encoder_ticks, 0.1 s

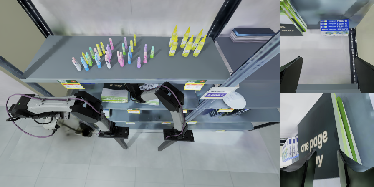R joints 54 117 62 31 34 72, 373 163 96, 90 28 -34, -12 -59 -80, 35. L joints 92 91 88 -86 29 -90, 106 510 238, 49 3 -87, -3 100 2, 87. Camera -194 42 859, 53 1 -85, 4 -100 1
2657,3379,2755,2397,2435,2871,35,3091,3084,3054,1065,2380,1023,87

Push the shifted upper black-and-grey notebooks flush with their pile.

2646,3346,2721,2392,2440,2875,36,3091,3084,3054,1065,2380,1023,87
